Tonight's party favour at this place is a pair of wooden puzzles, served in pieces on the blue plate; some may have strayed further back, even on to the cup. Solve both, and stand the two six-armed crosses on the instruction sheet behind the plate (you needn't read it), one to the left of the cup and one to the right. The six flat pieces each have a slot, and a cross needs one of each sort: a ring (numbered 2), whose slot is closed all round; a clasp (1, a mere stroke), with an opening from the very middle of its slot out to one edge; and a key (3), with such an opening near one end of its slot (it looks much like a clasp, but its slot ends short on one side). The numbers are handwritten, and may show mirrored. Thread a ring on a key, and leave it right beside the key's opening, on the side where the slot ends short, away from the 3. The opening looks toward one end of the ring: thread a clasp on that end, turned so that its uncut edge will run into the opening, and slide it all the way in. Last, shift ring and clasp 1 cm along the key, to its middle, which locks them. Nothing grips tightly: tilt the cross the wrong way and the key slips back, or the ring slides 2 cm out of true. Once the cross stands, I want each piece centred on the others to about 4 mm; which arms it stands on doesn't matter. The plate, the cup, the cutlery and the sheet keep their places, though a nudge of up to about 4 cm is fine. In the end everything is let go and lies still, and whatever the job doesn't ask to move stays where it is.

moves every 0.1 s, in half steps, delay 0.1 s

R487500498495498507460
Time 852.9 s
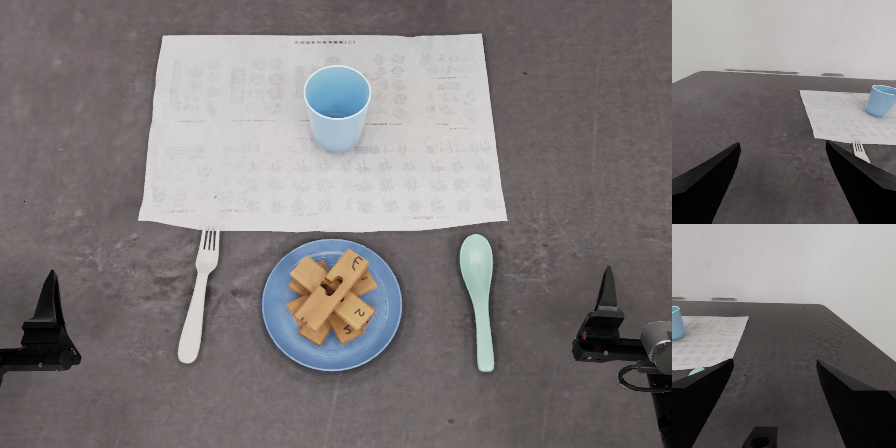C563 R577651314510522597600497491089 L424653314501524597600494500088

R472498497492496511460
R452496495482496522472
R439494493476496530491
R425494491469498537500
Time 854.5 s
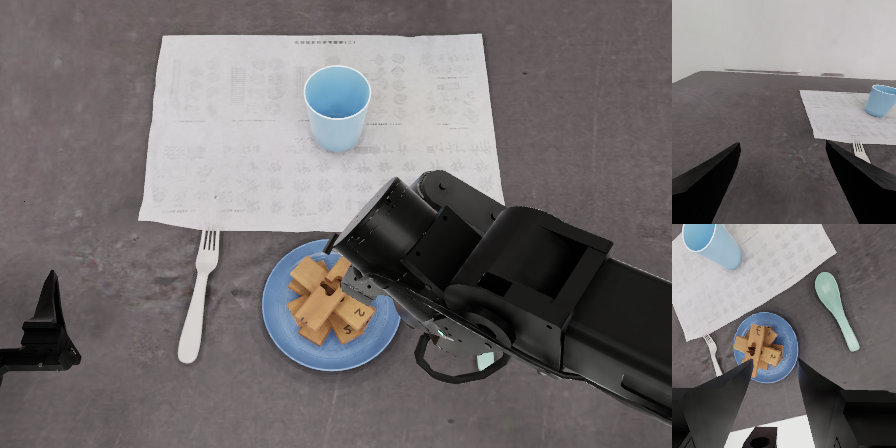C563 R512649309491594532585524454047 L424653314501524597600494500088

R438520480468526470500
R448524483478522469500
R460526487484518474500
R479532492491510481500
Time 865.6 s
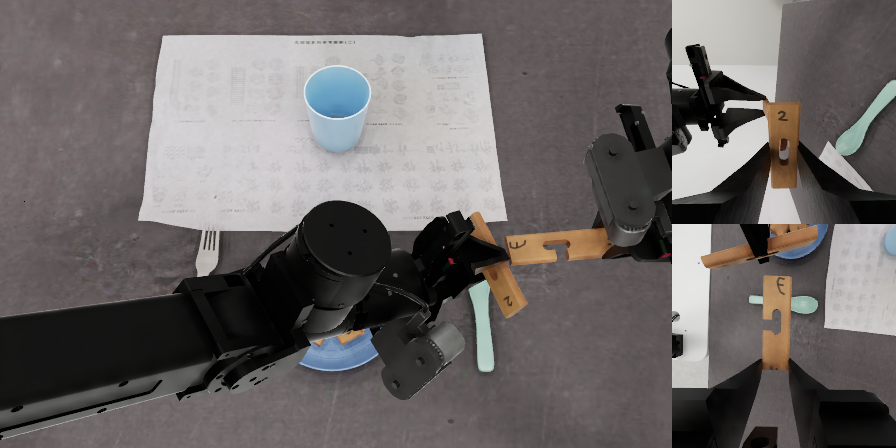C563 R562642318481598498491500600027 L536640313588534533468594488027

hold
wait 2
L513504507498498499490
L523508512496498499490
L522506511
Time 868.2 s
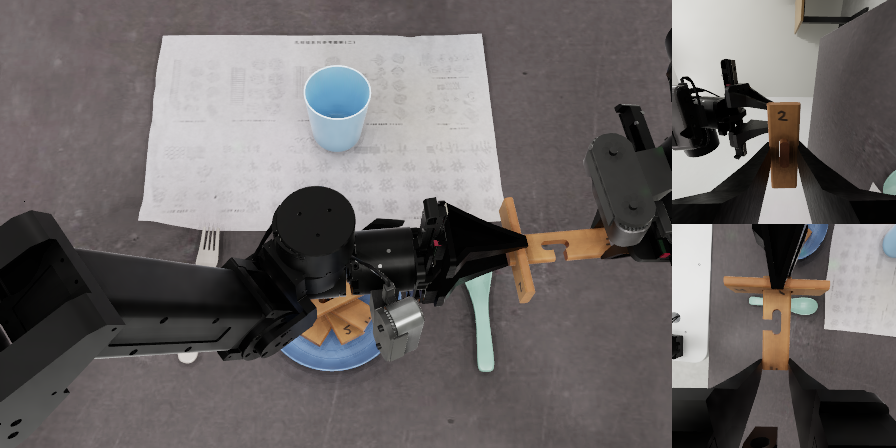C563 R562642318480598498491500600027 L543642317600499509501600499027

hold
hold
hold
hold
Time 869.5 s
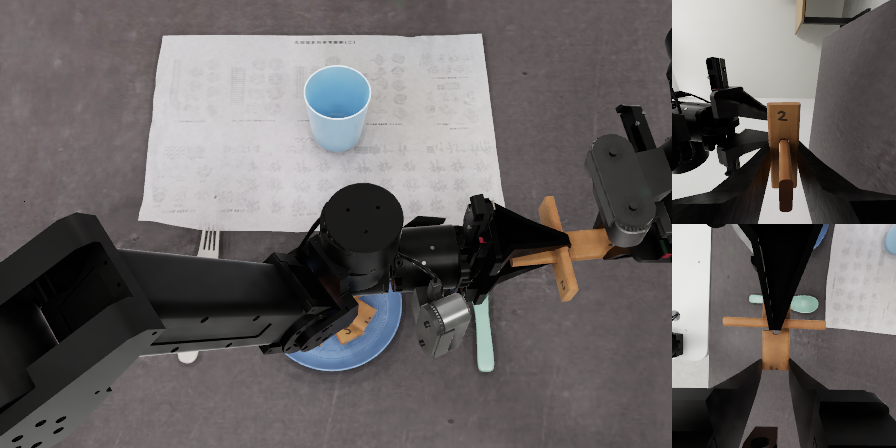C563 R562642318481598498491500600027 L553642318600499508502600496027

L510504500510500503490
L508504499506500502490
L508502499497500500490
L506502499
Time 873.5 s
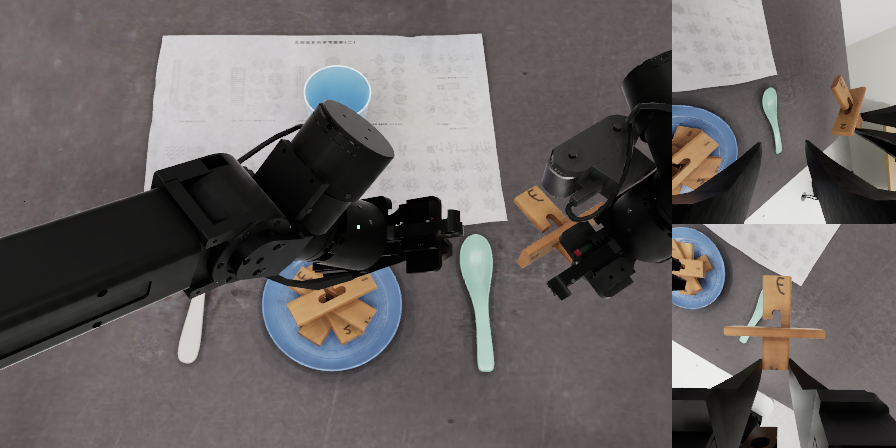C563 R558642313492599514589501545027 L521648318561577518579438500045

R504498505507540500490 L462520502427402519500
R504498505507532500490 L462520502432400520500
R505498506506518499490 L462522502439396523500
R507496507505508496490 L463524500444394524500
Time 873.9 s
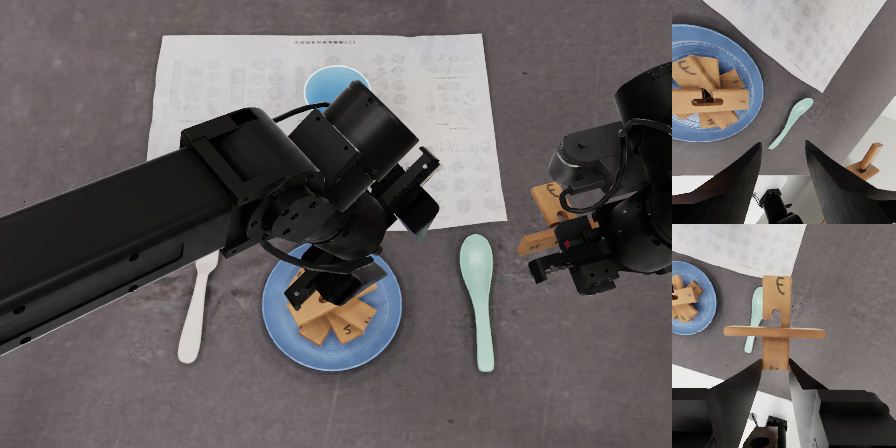C563 R557642312493598516596502527028 L516651319541590513561463570045

R509496509505502496490 L464526499451390527500
R509496509505502496490 L465526497455390529500
R507498507505502496490 L466528496462388532500
R507496507505502496490 L467530494467386536500
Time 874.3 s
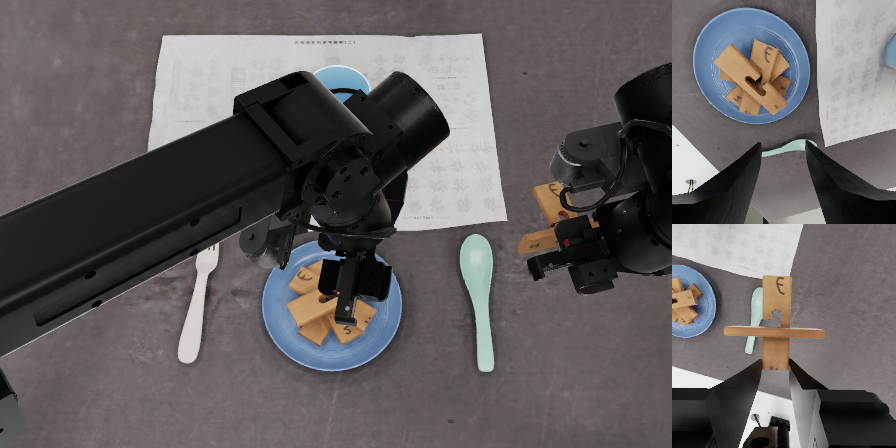C563 R557642313493598517597502526028 L512655320519598506502493600045

R505498506 L467534494474404533500
R503500502 L470536491480422528500
L477538491489456519500
L480542493495482511500
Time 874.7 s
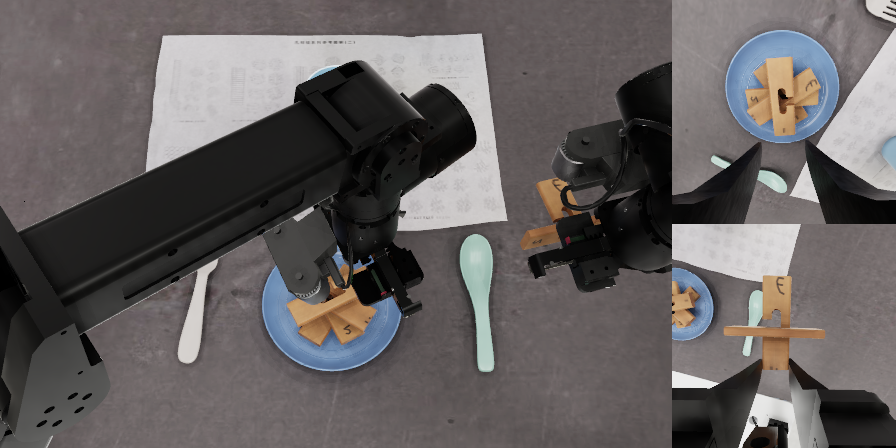C563 R558642313494598519597501525028 L509662320502600499453501588045

L486526495498496506500
L494508498
L494498498
L493498495
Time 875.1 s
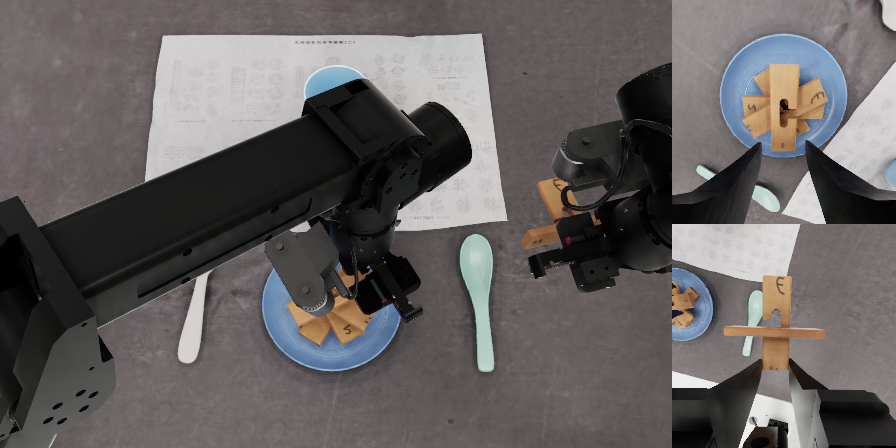C563 R558642313495598519597501525028 L508666320501600499451501587045

L493498495
L493498495
L493498495
L495500497
hold
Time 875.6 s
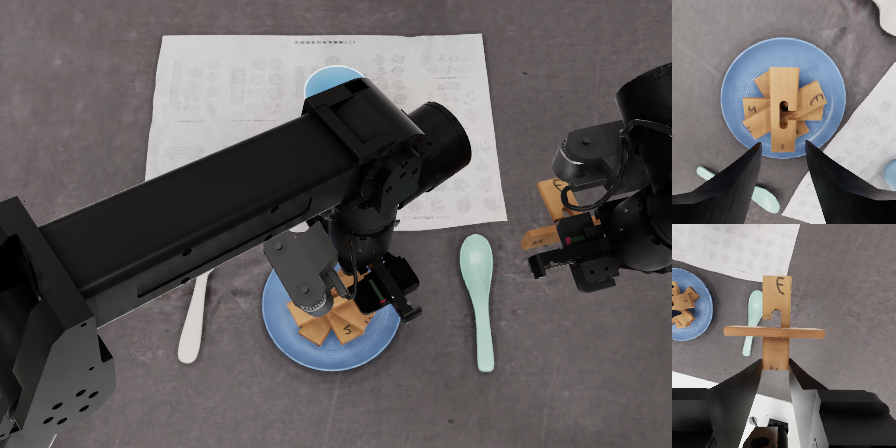C563 R558642313495598519597501525028 L507666320500600499451501587045

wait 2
L498514499
L498528499500504500500
L502528501
L505522503
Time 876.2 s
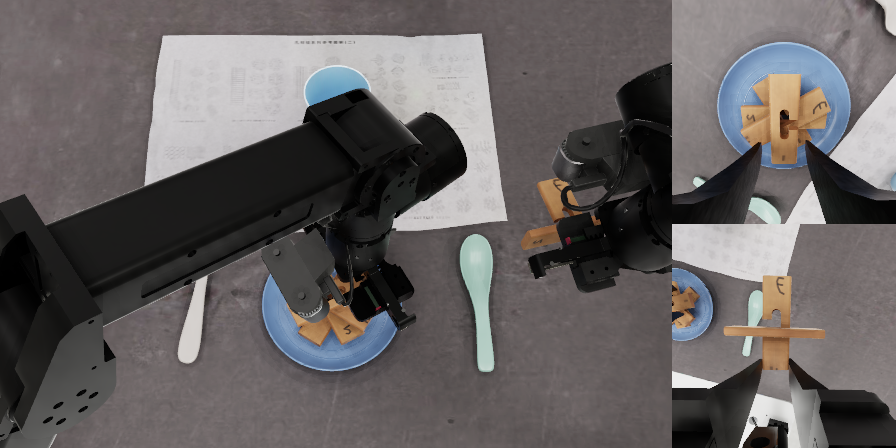C563 R558642313495598519597501525028 L506670319498600498453501588045

L505512503
L505504503
L503500502
hold
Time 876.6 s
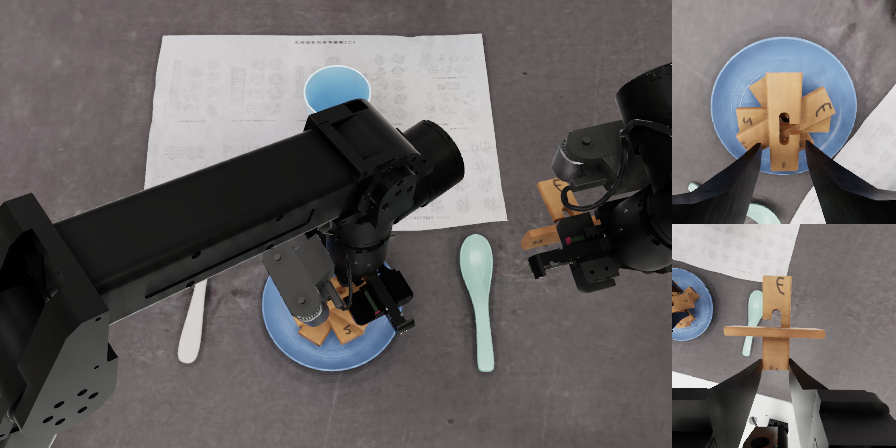C563 R558642313495598519597501525028 L507671319499600498453501588045

hold
hold
hold
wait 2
L500500500500500500460
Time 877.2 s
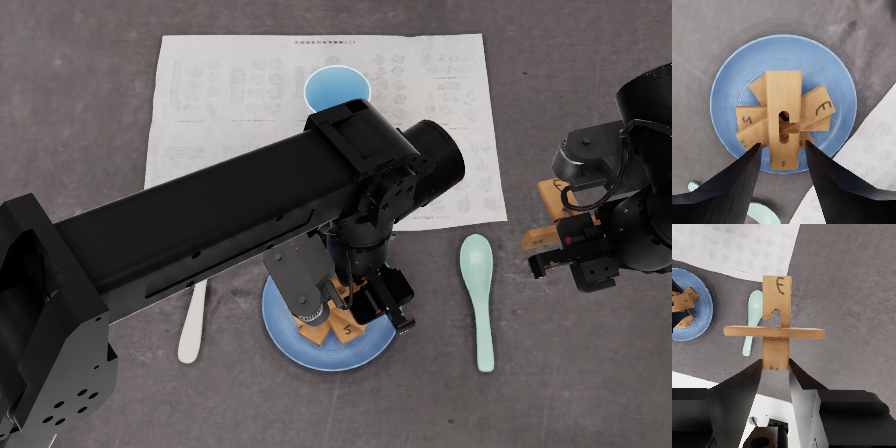C563 R558642313495598519597501525028 L507671319499600499453501588045

L500500500500500500460
L500498500500500500469
L500498500500500500474
L500498500500500500474
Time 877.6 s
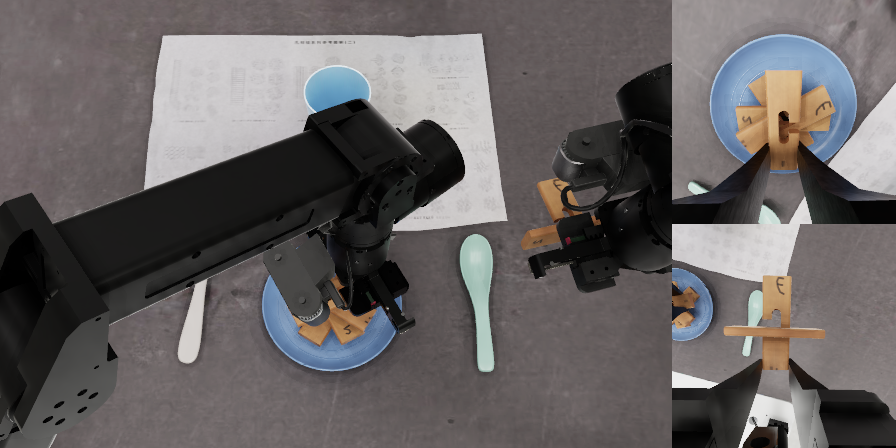C563 R558642313495598519597501525028 L507671319499600499453501588027

L500496500500500500474
L500470500
L500446500
L501424498498512496490
L501410496499522492490
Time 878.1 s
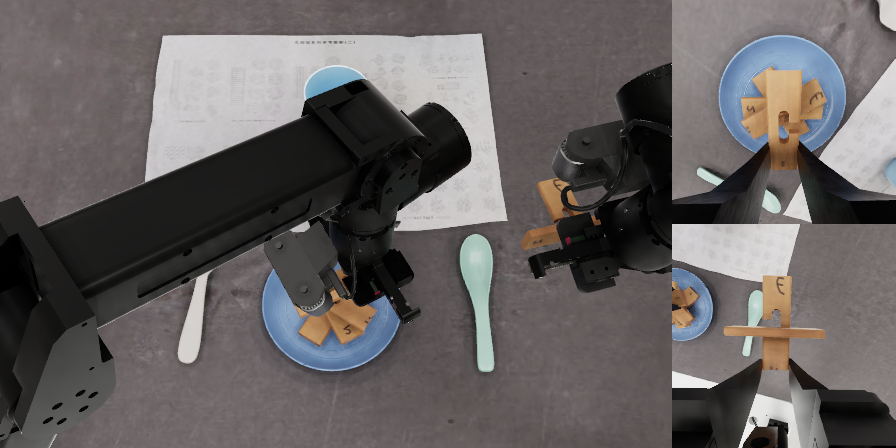C563 R558642313495598519597501525028 L508662320501600500455501589027

L502428494503558478490
L503452495507590466490
L512464501516606460490
L518464506523608457490
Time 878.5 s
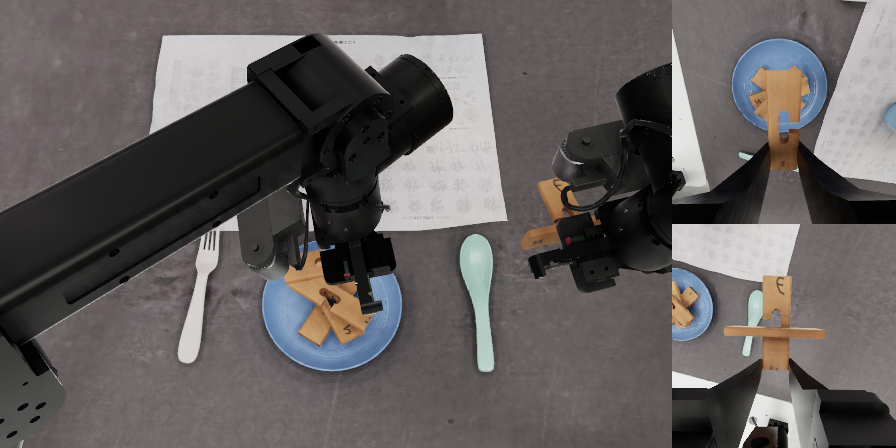C563 R558642313495598519597501525028 L508651319518598499501501600027

L522462503533608457490
L524462505540606455490
L527462507549604456490
L530462509554602455490
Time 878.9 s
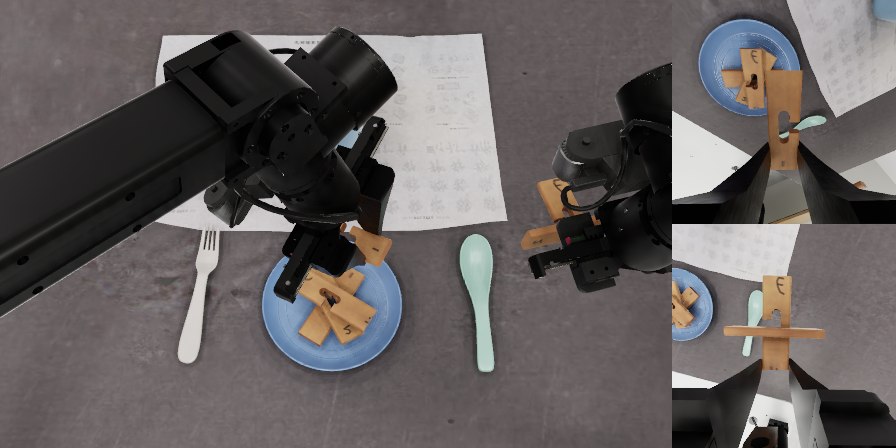C563 R558642313495598519597501525028 L510645319542591498559474577027

L537466510563598457490
L542470510567596454490
L547478509574592455490
L547484509577588454490
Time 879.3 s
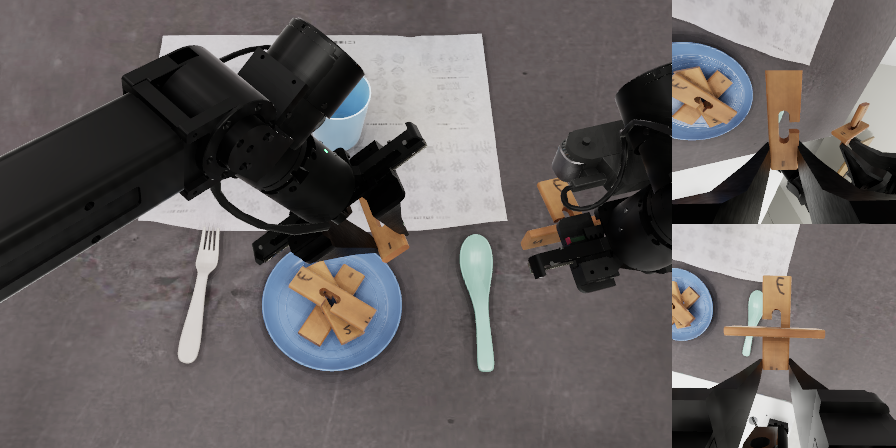C563 R558642313495598519597501525028 L516642319563577497577438517027

L547484509584584454490
L547484509588580452490
L547484507593576453490
L547484507595572453490
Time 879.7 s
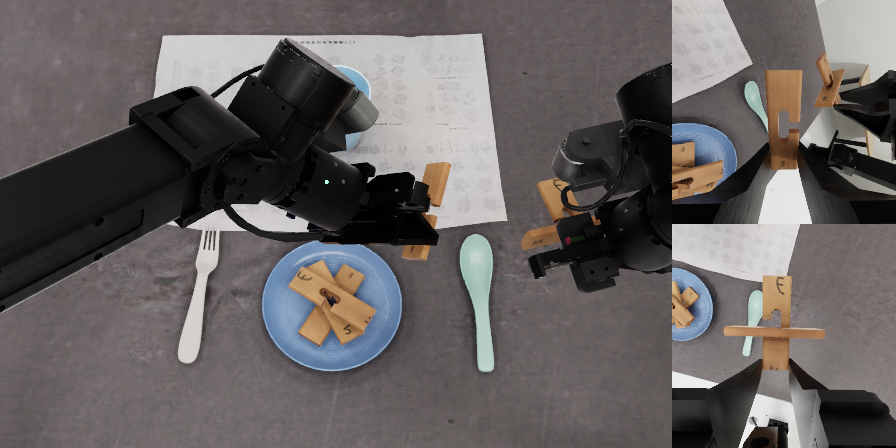C563 R558642313495598519597501525028 L523643319579561494550430449027

L545486505598568452490
L545490503599566451490
L549492500581552459490
L551494497562536468490
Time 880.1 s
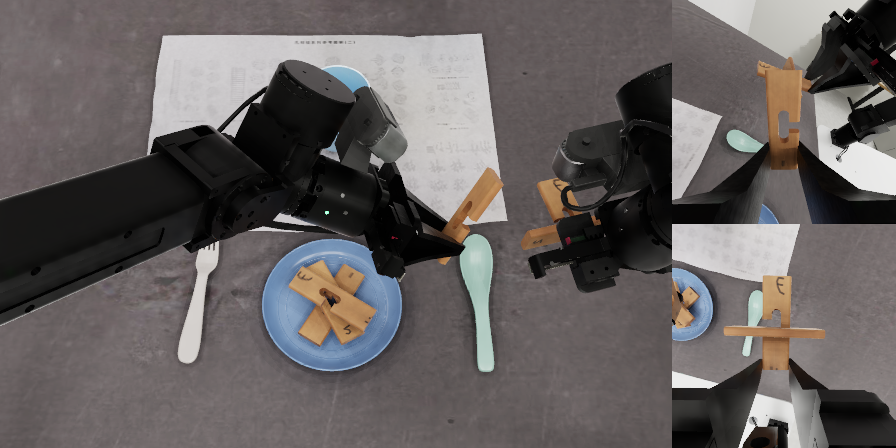C563 R558642313495598519597501525028 L530644320589544490507464407027

L551496494536520481490
L549498493517510487490
L530496499506504492490
L515492503505502493490
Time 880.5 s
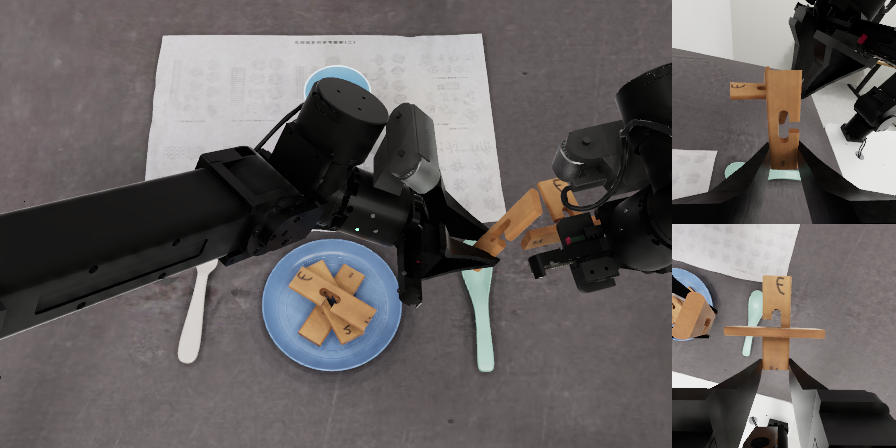C563 R558642313495598519597501525028 L538646318591540487497477403027

L505488506503500495490
L505488506503500495490
L504490505
L504490505
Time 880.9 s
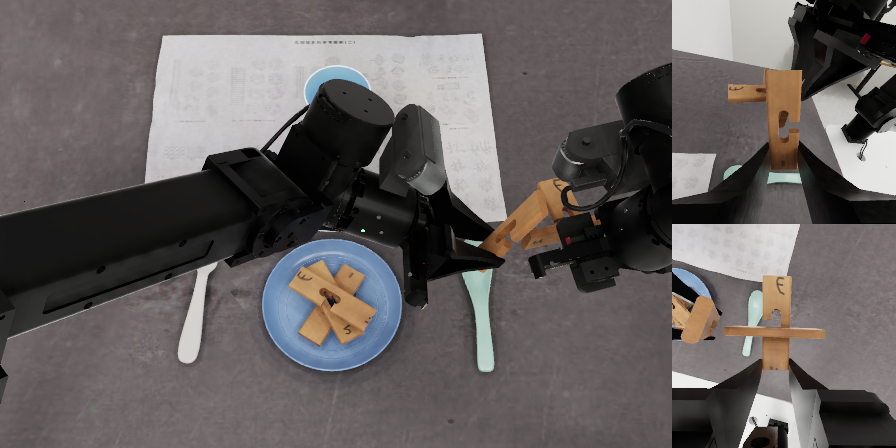C563 R558642313495598519597501525028 L538646318591539488497478403027

L503494502
L502496501
hold
hold
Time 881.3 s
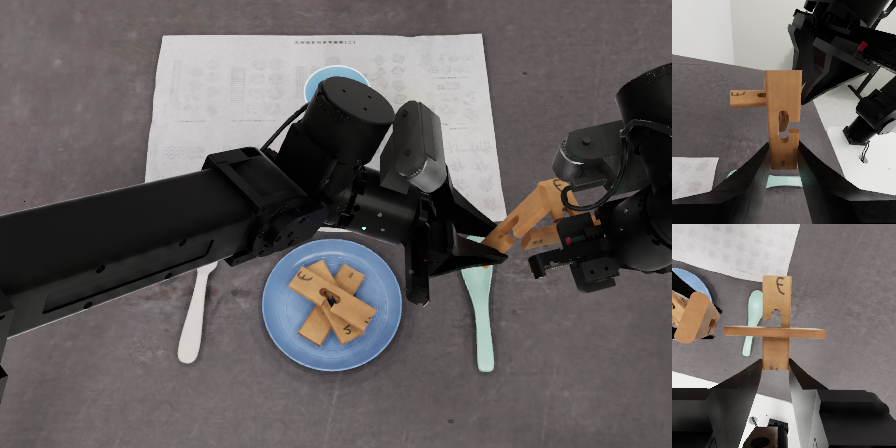C563 R558642313495598519597501525028 L539645319592538489497479402027

hold
L508502499504502501490
L516504499509502501490
L516506499509502501490
L514506498
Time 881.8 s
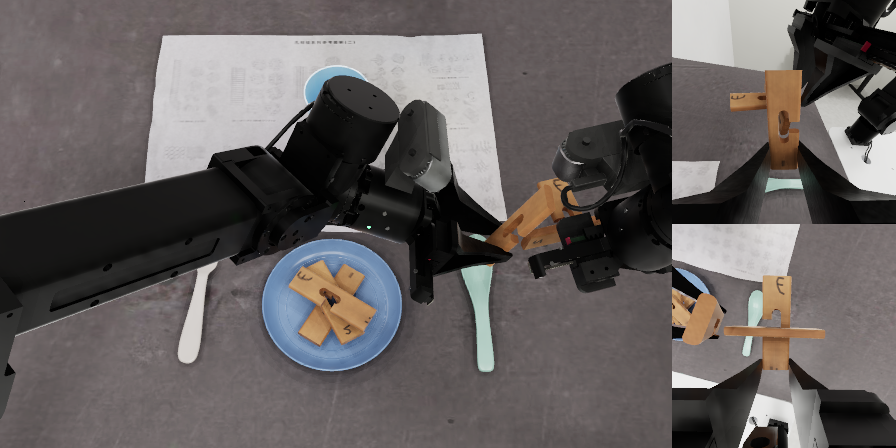C563 R558642313495598519597501525028 L541645319592538488495482402027

L508506496
L503502495
L502502494506492502490
L502502494508484503490
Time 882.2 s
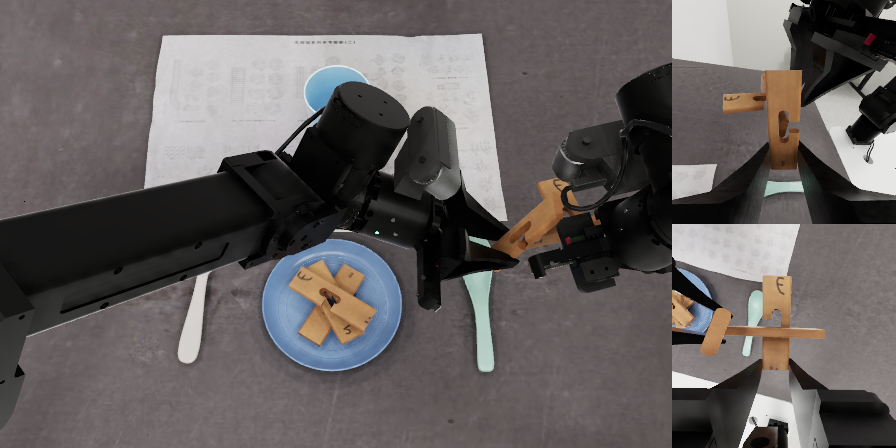C563 R558642313495598518597501525028 L541646318591539490496483402027

L503502495513470502490
L503506500517460500490
L507504505520458492490
L506504509521460488490
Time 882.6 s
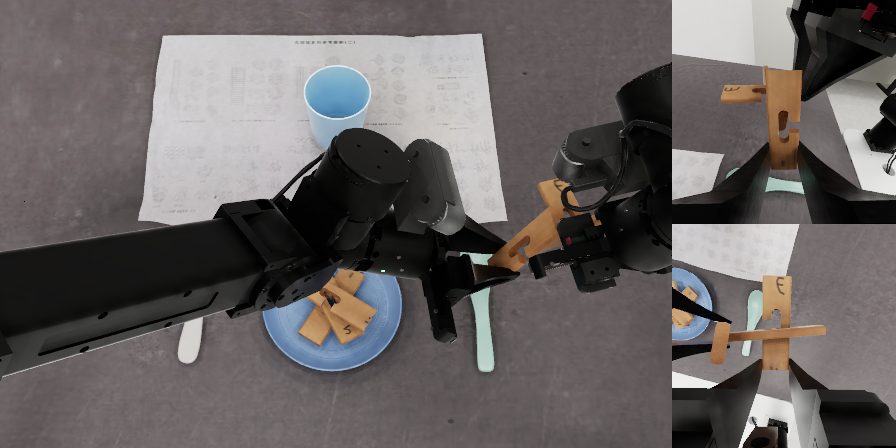C563 R558642313495598518597500525028 L542648316591539512516492402027

L509506509515470479490
L510506510513480472490
L514504508511490464490
L517502507512494462490
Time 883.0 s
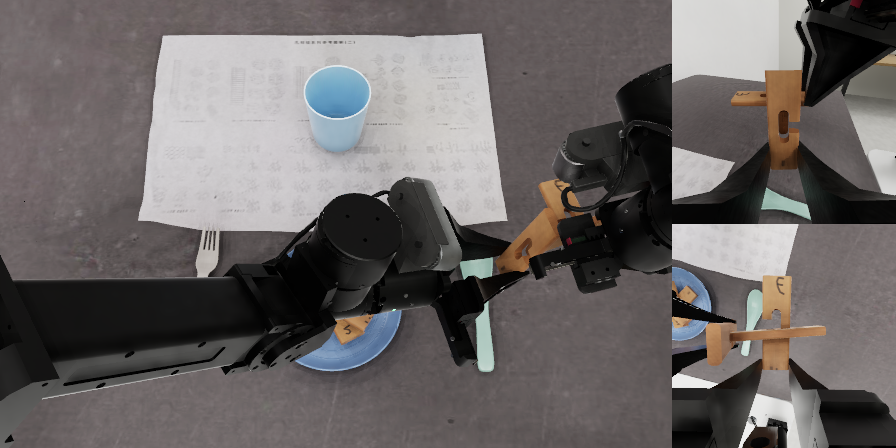C563 R558642313496598518597500525028 L544649317594520526527497404027

L516498509512496467490
L515496510510496473490
L509498509506496485490
L502498504502498494490
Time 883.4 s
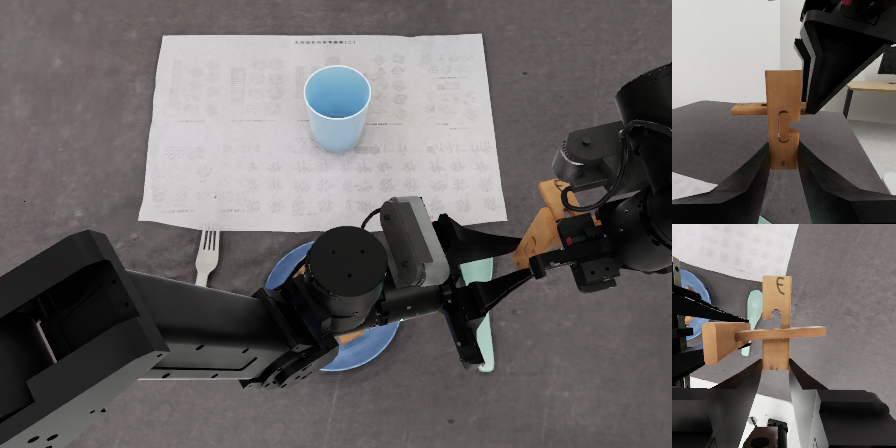C563 R558642313495598519597500525028 L547649318596501528528499404027

hold
hold
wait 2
L509498504
L519498508502502501490
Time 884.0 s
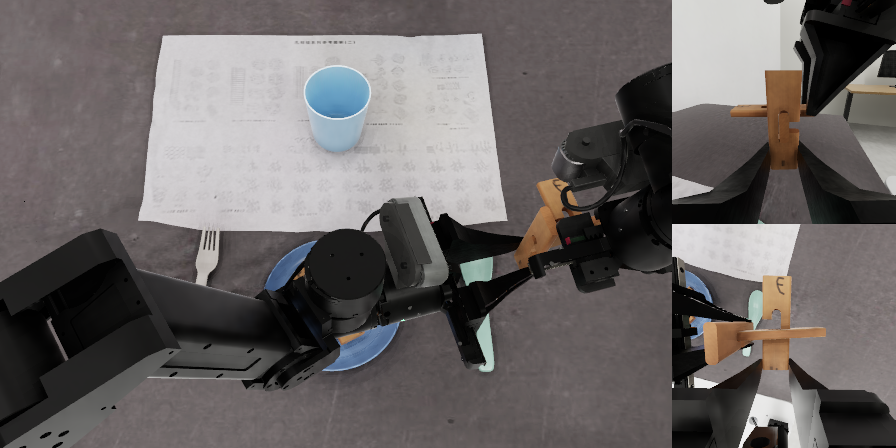C563 R558642313494598519597501525028 L548649319596500528528499404027

L521500508
L519504504
L516504502
L513504499
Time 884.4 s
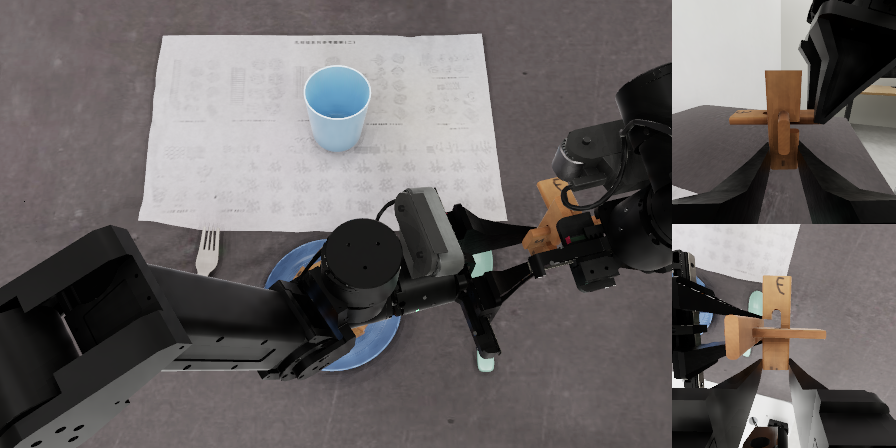C563 R558642313495598519597501525028 L551648321596500528528499404027

L507502500499508504490
L504502501499516504490
L503504500500496500490
L504504498502474494490
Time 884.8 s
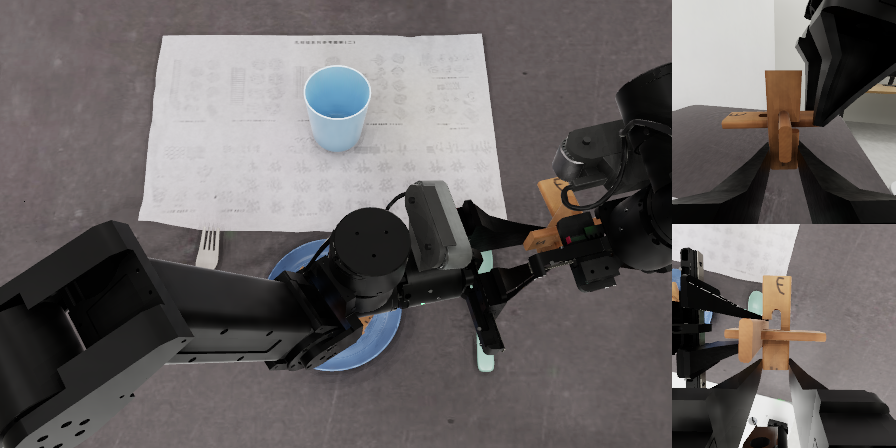C563 R558642313495598519597500525028 L552649321597502524524498403027

L503502500501492498490
L498498506499522504490
L500500503500508503490
L503504495502478497490
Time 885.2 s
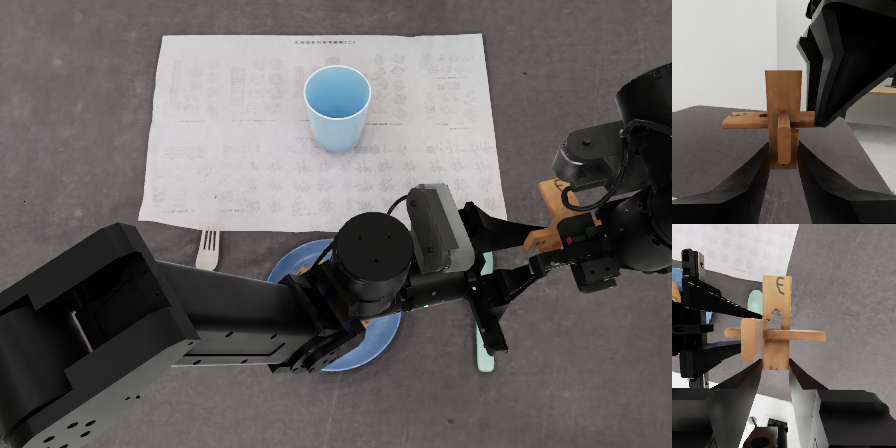C563 R558642314495598519597500525028 L553649321597501524524498403027

L504502498501486498490
L502498504499512502490
R499498504 L501498506499514502490
L503502500499502502490
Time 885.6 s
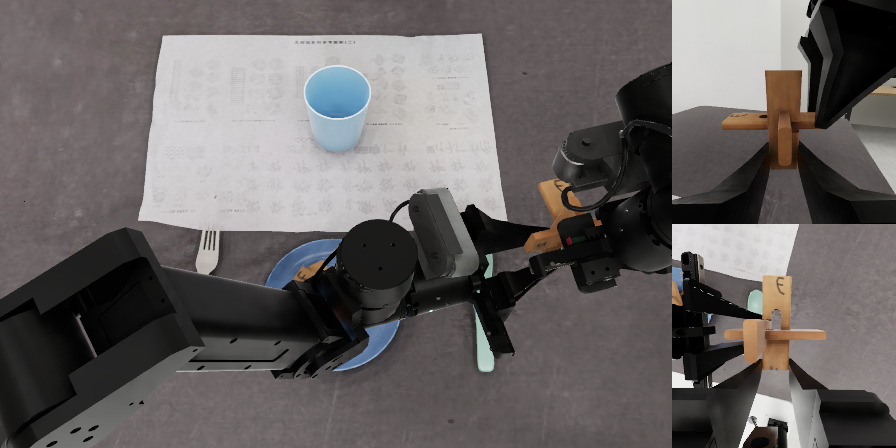C563 R558642313495598519597500525028 L553649321597500525525499403027

L504504498
L503504500
hold
hold
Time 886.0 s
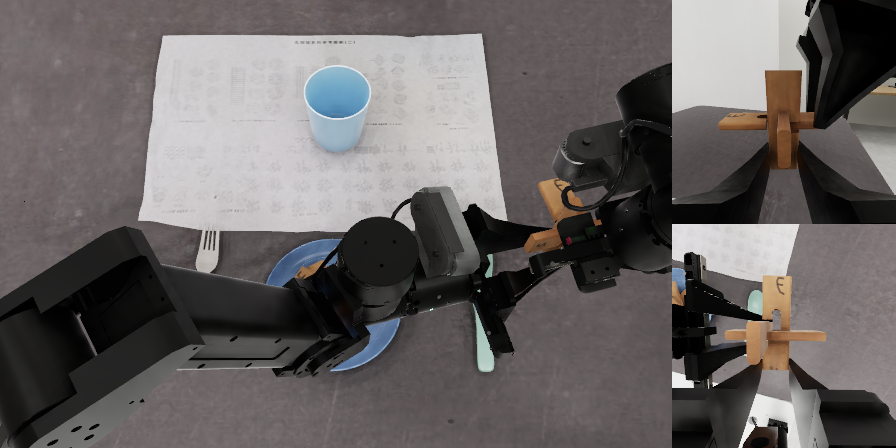C563 R558642313495598519597500525028 L554649321596501527527499404027

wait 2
L506502502
L512502504500502500490
L515502503
L514502500
L510502500
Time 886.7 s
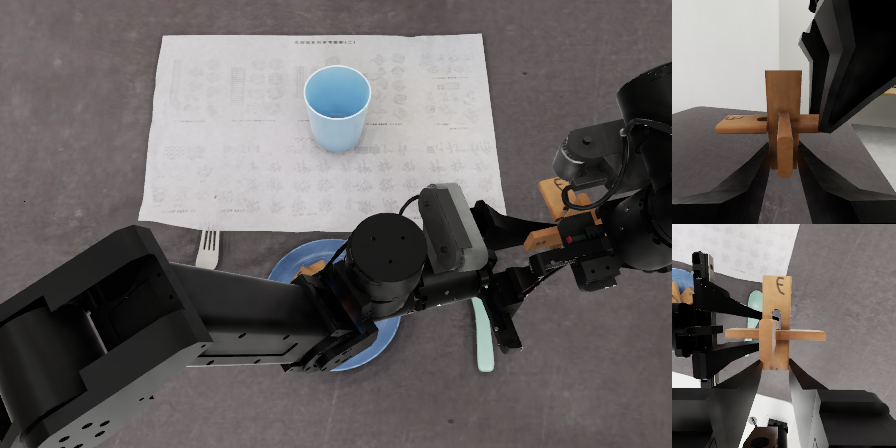C563 R558642313495598519597500525028 L556649322596500526526499404027

L506502499
L500502503
L499502504
L497502508
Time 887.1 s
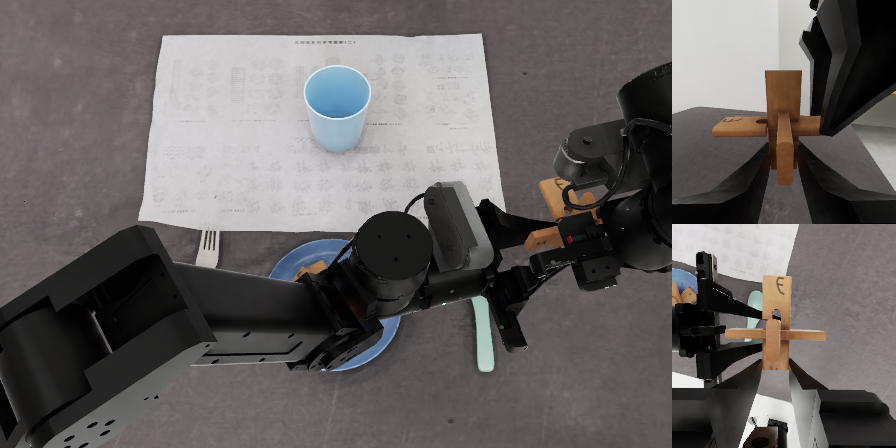C563 R558642313495598519597500525028 L557649322596500526526499404027

L495502511
L495502511
L496502509
L498502503
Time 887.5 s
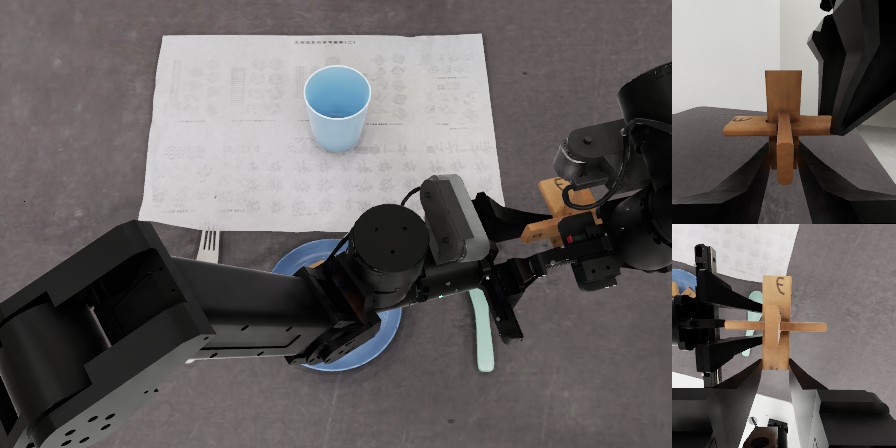C563 R558642313495598519597500525028 L556649324596500527527499404027

L497502500
hold
hold
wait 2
L499500502500500500514
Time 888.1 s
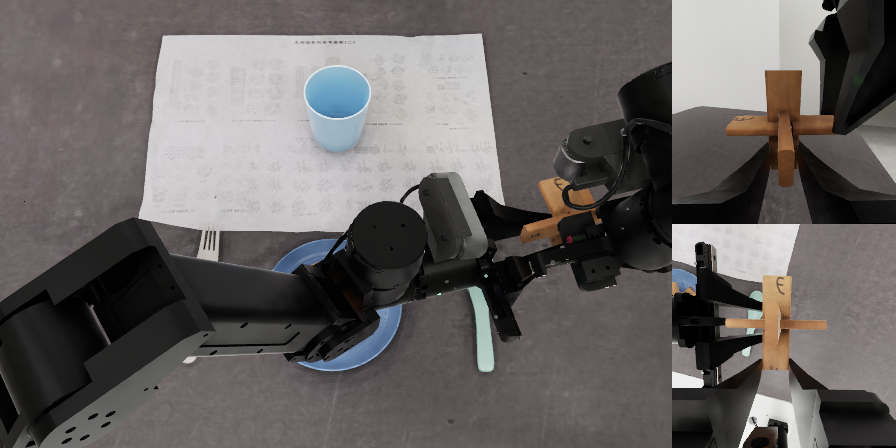C563 R558642313495598519597501525028 L556649324597500526526499403027

L499500502500500500514
L499500502500500500511
hold
hold
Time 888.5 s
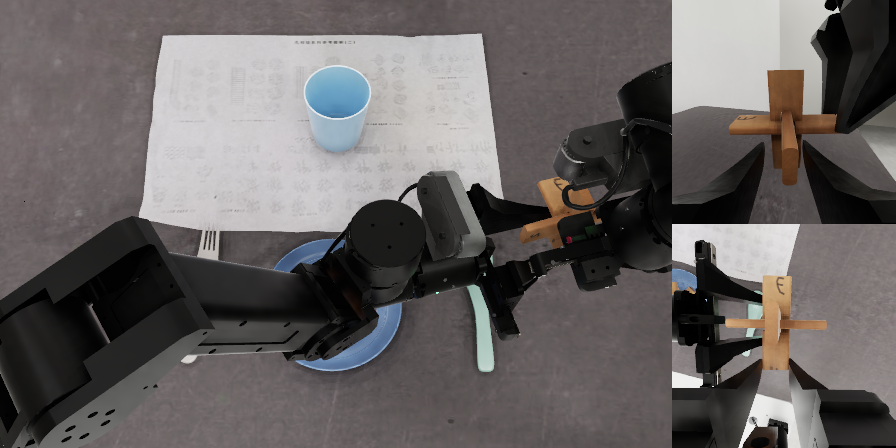C563 R558642313495598519597501525028 L556649325596501526526499404040

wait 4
L473500493
L448500487
L412492489493488510500
L388488489486474520500
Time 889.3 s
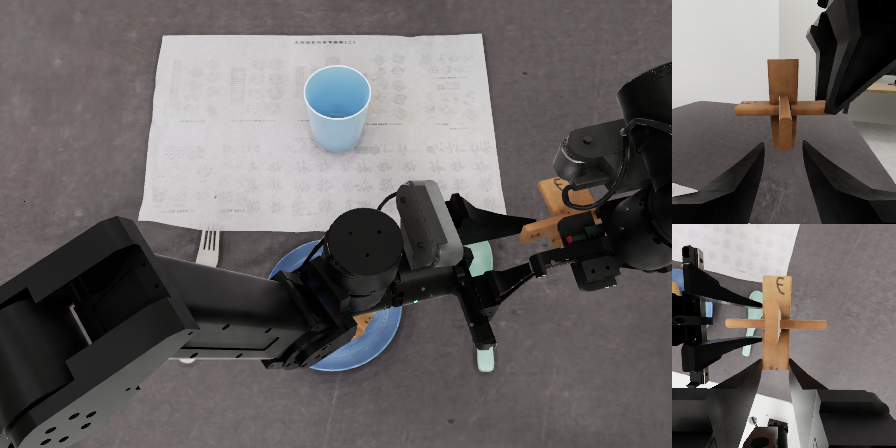C563 R558642313495598519597501525028 L546651322596505527527497404040

L377490490480464528500
L373504495476460534500
R496502509498492496490 L369510497470460538500
R492502519495484489490 L366512495468458538500
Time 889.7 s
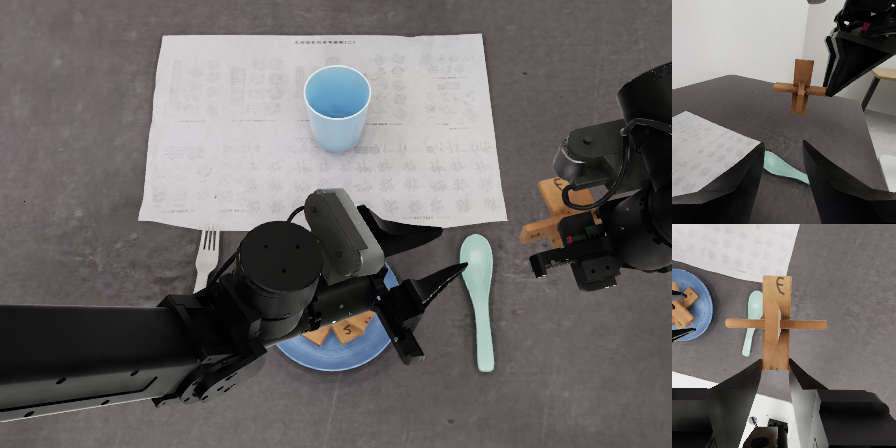C563 R558642314495598518597500526028 L522648319585528545549492413040

R485504531493472483490 L365514492466458537500
R482504539491464479490 L367518491464460536500
R478506551491454471490 L365518489463462535500
R474508560490446466490 L364516487464462533500
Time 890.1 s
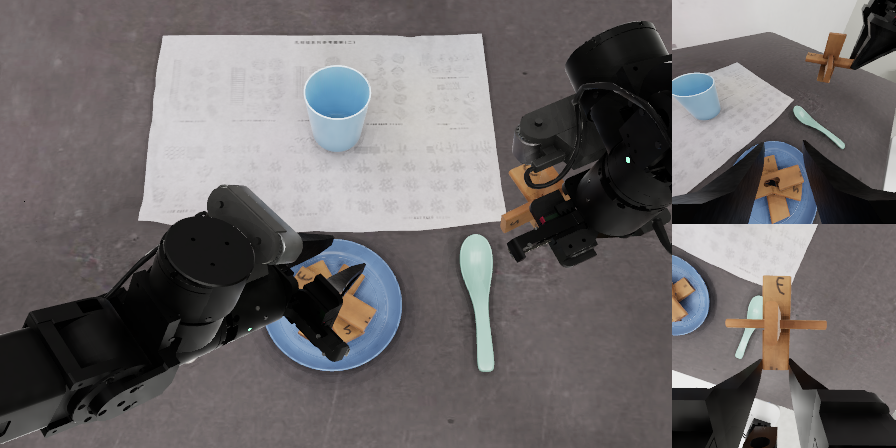C563 R554643322505599513588489547028 L497649317563555555571488431040

R473510565494442461490 L362510487462462532500
R475510566495440459490 L358508485460460533500
R477510567499440457490 L355508483458460531500
R477512567502440460490 L353508479456462530500
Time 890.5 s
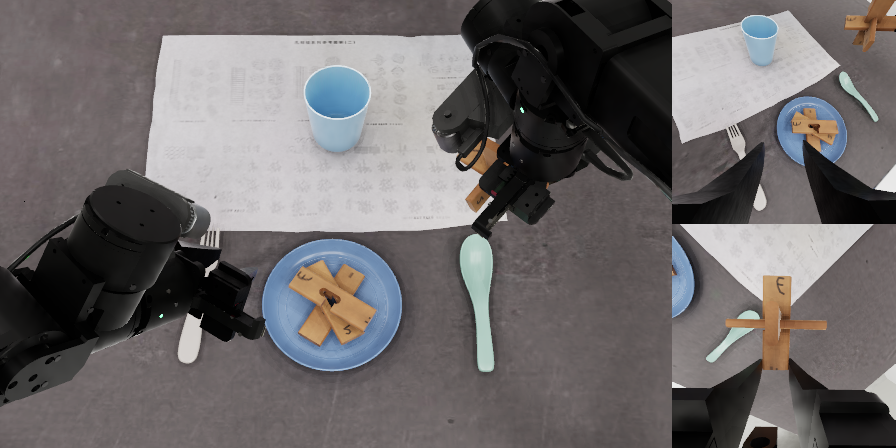C563 R548645336525595516559472576028 L471649316536578550588489454040

R476514569506440460490 L355506475455464529500
R473516572511440461490 L359502473453466525500
R470520572515440462490 L362502473449468523500
R469522574518440464490 L363502471449470520500
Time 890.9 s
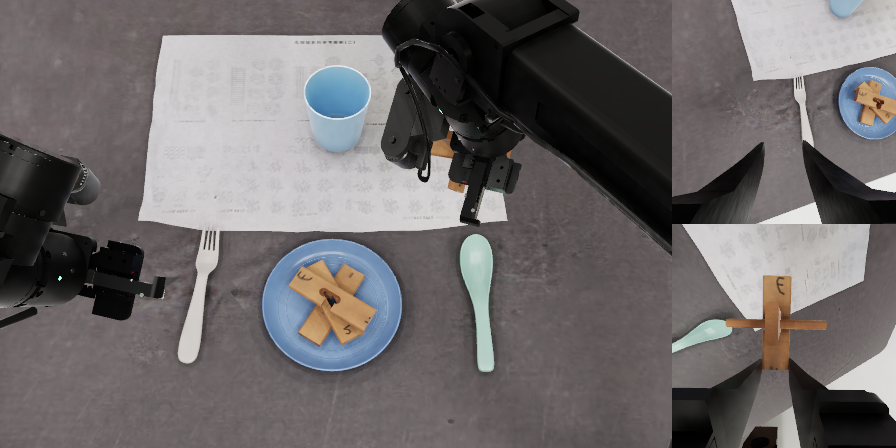C563 R542648349538586534517457589027 L443650313511595530598495482040

R472528571522442466490 L382500472455476515500
R473532569524444470490 L401498473462482512500
R475534556520458480490 L429496479471488509500
R477532545515472489490 L446498483478492507500
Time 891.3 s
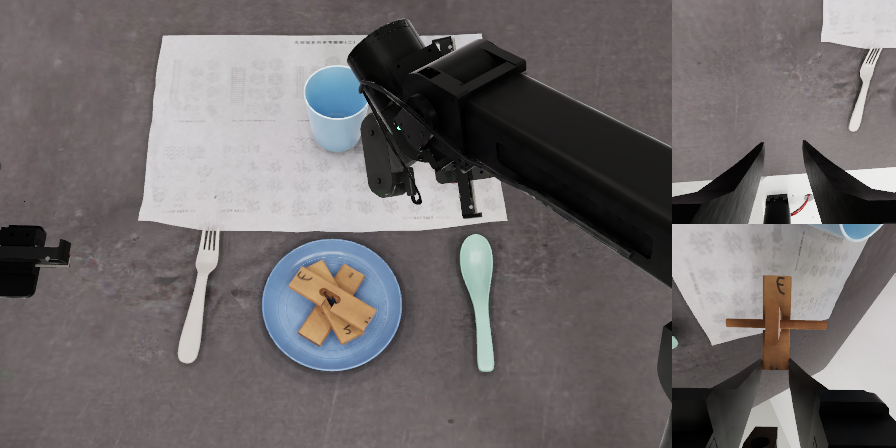C563 R538655360538573557479447582027 L424650310501600505600499499040

R485532531509486494490 L469496488488498503500
R491536516502494497490 L486496492495500504500
R497522508 L495496494
R499510504 L496496495
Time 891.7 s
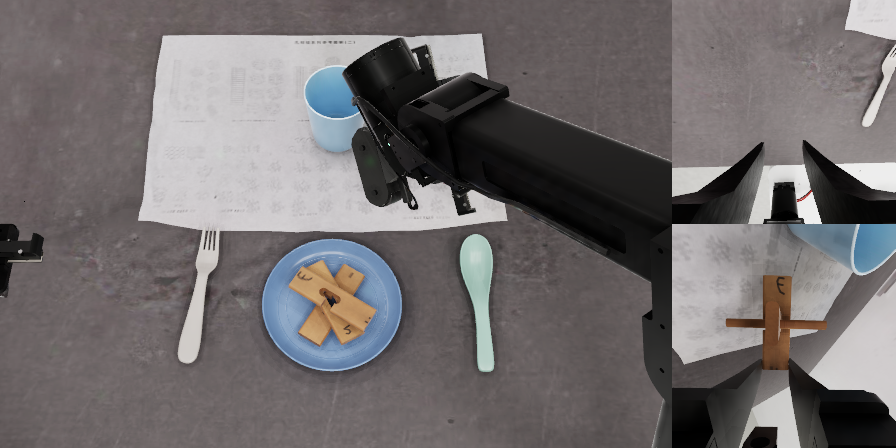C563 R536660363536570562473445579027 L420650310500600501600500501040

R499506502 L496496495
R500506500 L496496495
R500506500 L498496496
R500506500 L498496499
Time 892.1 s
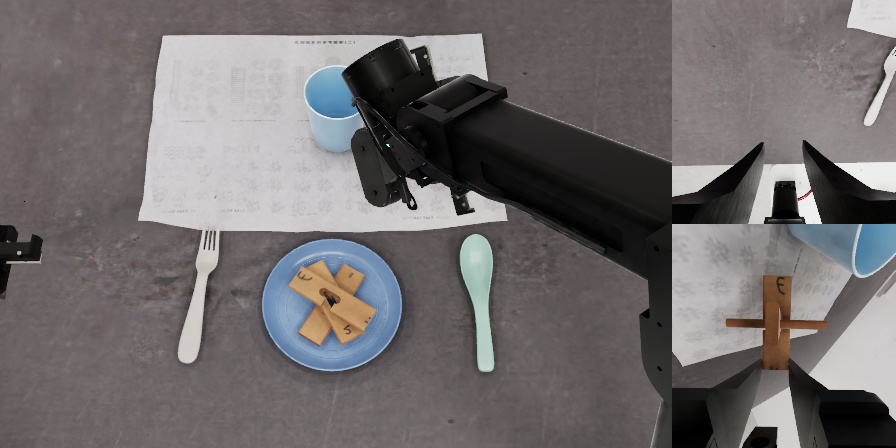C563 R536660364535570562473445579027 L420650309499600500600501501040

R500506500 L500498500
hold
hold
hold
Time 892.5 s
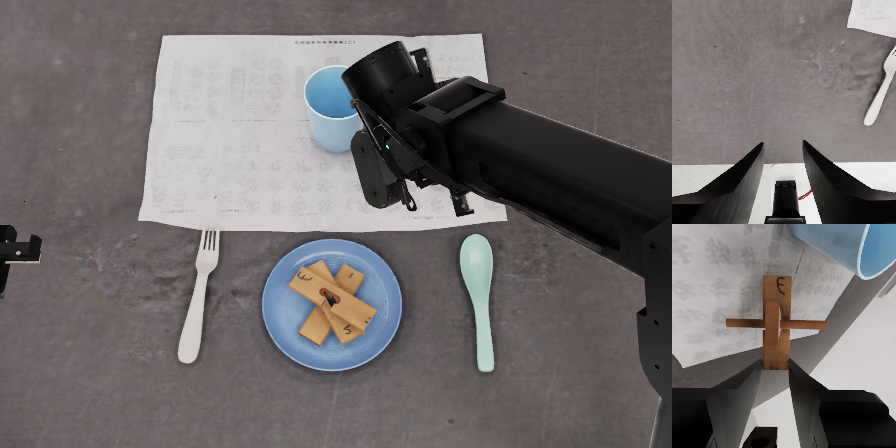C563 R536661364536570562472445579027 L420650309499600500600501500040

hold
R500506500
R502514501499500502490
R502516501498500503490
R499512502
R497508500
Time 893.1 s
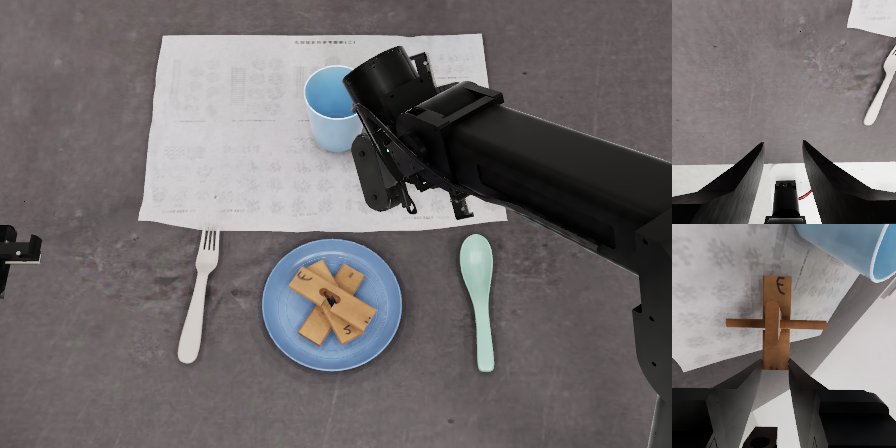C563 R536663364535571561473445579027 L420650309499600500600501500040

R496506499
R498504499
hold
hold
